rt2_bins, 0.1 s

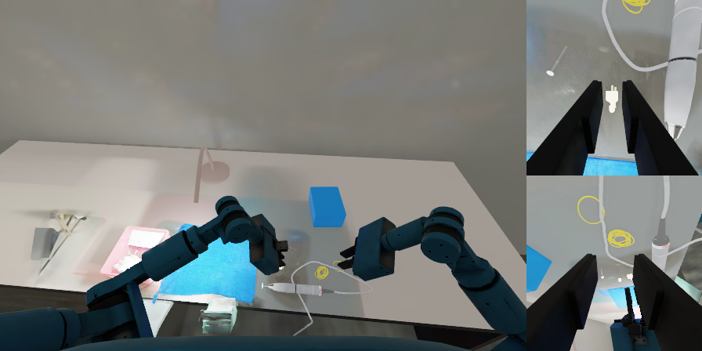R 415 -231 105, 19 43 -88, -92 39 -1, 29. L 443 -50 50, 3 -45 -89, -100 -6 0, 15. Base. Camera 61 -1 770, 73 0 -69, 0 -100 -1

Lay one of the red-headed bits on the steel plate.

0 128 128 128 128 128 128 151 129 129 128 128 128 130 206 128 128 128
